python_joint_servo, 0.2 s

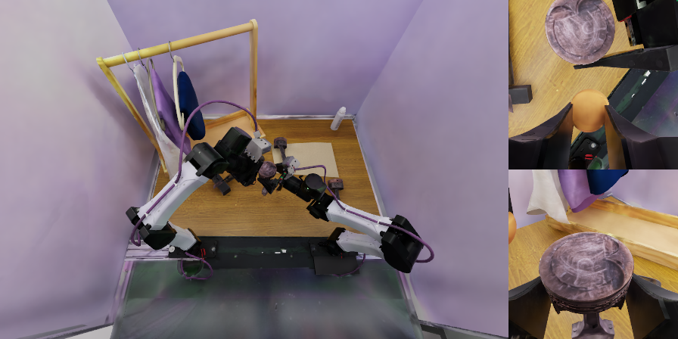R joints 46 64 30 38 -9 0, 249 -8 249, 57 82 6, 82 -57 -1, 70. L joints -47 84 103 -72 11 -2, 196 46 308, 25 -56 -78, -78 -60 18, 31. Camera -143 40 976, 49 0 -87, -1 -100 0
right.servo_j([0.800, 1.123, 0.515, 0.671, -0.160, 0.008])
right.gripper.move(0.070)
left.servo_j([-0.825, 1.470, 1.801, -1.252, 0.198, -0.034])
left.gripper.move(0.031)

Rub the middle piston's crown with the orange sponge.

right.gripper.move(0.030)
left.servo_j([-0.807, 1.595, 2.016, -1.312, 0.315, 0.062])
left.gripper.move(0.000)
